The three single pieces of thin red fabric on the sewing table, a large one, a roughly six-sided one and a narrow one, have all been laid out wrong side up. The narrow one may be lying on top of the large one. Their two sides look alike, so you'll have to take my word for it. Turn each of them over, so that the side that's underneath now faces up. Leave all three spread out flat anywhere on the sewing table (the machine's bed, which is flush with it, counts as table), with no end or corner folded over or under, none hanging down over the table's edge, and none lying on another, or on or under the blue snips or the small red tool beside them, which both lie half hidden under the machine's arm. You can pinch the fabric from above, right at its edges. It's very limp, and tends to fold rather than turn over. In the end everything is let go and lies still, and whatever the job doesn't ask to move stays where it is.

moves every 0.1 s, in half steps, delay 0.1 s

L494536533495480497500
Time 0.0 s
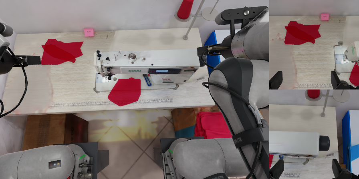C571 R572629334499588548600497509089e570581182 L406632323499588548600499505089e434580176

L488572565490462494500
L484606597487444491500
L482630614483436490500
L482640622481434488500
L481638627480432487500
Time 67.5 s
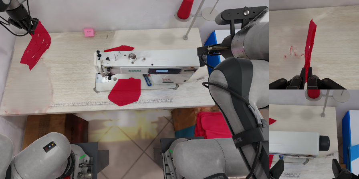C571 R572629334499588548600497509089e570581182 L373676388489599498599511502009e400570278

L627588494505494526492
L609592499506496530492
L598598504506496530492
L593602509506496530492
L594606513507496529492
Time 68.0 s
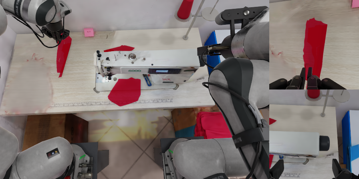C571 R572629334499588548600497509089e570581182 L399692386474596495596526502009e409571284

L593606515507496529492
L591602518507496529492
L582586522506496540492
L572572523504496548492
L562556525504496548492
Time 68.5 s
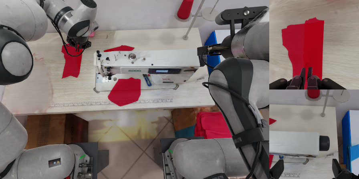C571 R572629334499588548600497509089e570581182 L418711385456590495590544501009e419580296

L559544528505498542492
L551536528507498533492
L544536528506498525492
L522530523506496517492
L505520521507496511492
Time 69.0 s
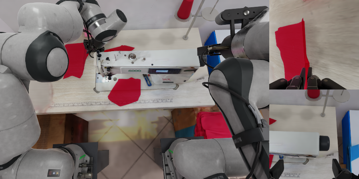C571 R572629334499588548600497509089e570581182 L431718386437577495578563501009e433591304

L492510518506496507492
L488502518505498505492
L489498513505498505492
L494500510505500503492
L498500507
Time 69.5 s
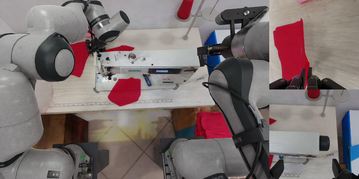C571 R572629334499588548600497509089e570581182 L431719388435576494576565502009e435595306

L499502504
L503502503
L502504501
hold
hold
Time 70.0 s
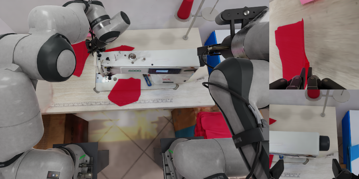C571 R572629334499588548600497509089e570581182 L430719389434575495575566503009e435595306

hold
hold
hold
hold
hold
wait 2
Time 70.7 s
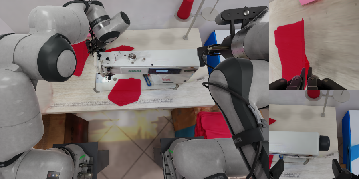C571 R572629334499588548600497509089e570581182 L431720389434575496575566503009e436595306

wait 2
L500500498500500500522
L500500498500500500522
L500500498500500500520
L500500498500500500511
hold
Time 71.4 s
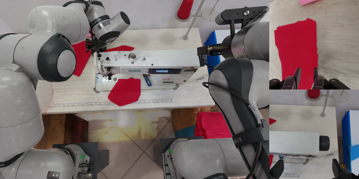C571 R572629334499588548600497509089e570581182 L431720389434575496575566503028e436595306

hold
hold
hold
hold
hold
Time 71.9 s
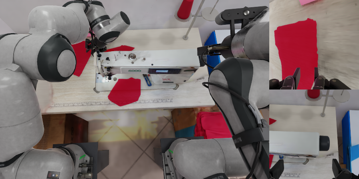C571 R572629334499588548600497509089e570581182 L431720389434575496575566503031e435595306

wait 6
L508464500502498491500
L518432499502498485500
L544412501517472477500
L565404498530444472500
L586410497542420469500
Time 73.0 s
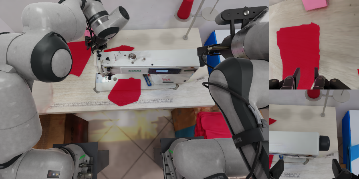C571 R572629334499588548600497509089e570581182 L433715391437578497578563507031e434592304

L598422497547406467500
L608436503549400467500
L614444508549396467500
L620460510544392472500
L627472511540390477500
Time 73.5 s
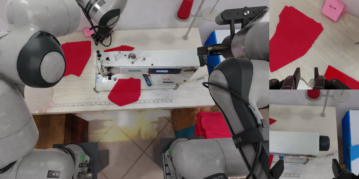C571 R572629334499588548600497509089e570581182 L450700392459591494563533570031e435584299

L636492515533386483500
L643508519528384487500
L649522524524382488500
L649530526521380486500
L649532526519380487500
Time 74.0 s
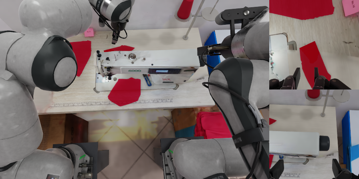C571 R572629334499588548600497509089e570581182 L471698393473596493508510599031e441586299

L647530526517380487500
L607520522512416491500
L569512517505452495500
L535506514501478498500
L517500510499488496500
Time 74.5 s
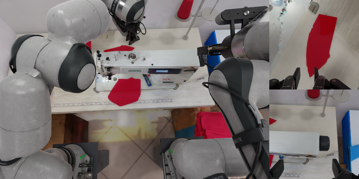C571 R572629334499588548600497509089e570581182 L493703396484598492448499585031e450595302

L514498507497494497500
L515498502497496497500
L515500500
L511502495
L507502494
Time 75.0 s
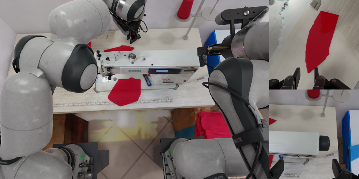C571 R572629334499588548600497509089e570581182 L495703398486599491444499583031e450596303

hold
hold
L494498500
L494498500
hold
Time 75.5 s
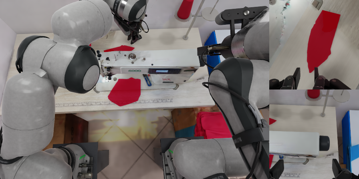C571 R572629334499588548600497509089e570581182 L495703397485598491444500583031e452597303

hold
hold
hold
L496528493
L491558490498502500500
L491570488
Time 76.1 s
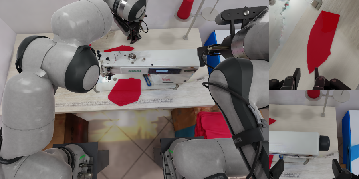C571 R572629334499588548600497509089e570581182 L495703398485598490444500583031e451597303

L491580490500504498500
L493576496e517516502
L495566497e518512497
L496552499
L500538500506504500500
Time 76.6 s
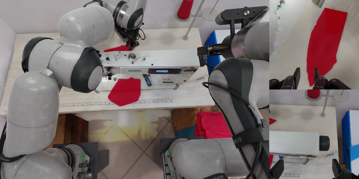C571 R572629334499588548600497509089e570581182 L493716395485598487445503584030e453601304

L504530499506502500500
L504526501
L502526501
L503526503e523506492
L503528503e525508492
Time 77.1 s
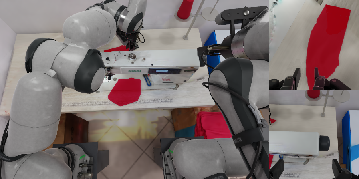C571 R572629334499588548600497509089e570581182 L492721394485598488446502584030e454603305

L505528503
L507524502
L507518502
L503512505
L503508505
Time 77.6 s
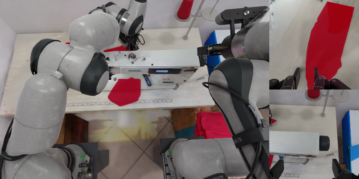C571 R572629334499588548600497509089e570581182 L492724394485598488446502584030e457604304

L503508505
L504508501
L504506499
L501504498
hold
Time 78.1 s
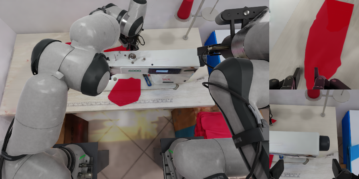C571 R572629334499588548600497509089e570581182 L493725395485598490446500584030e457604304

hold
hold
L500498498500500498470
L500498498500500500470
L500498498498500500474
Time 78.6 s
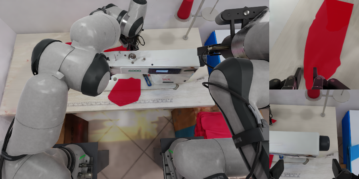C571 R572629334499588548600497509089e570581182 L493725395485598490446500584027e457604304

L499500496498500500483
L499500496498500500491
L499500496498500500491
L499500496498500500491
hold
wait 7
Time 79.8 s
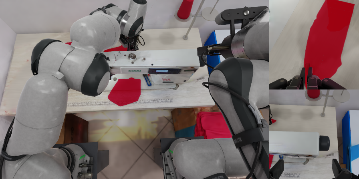C571 R572629334499588548600497509089e570581182 L493725395485598490446500584009e457604304

hold
hold
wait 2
L499472502503510479491
L494444501505518462491
L476414502509522446491
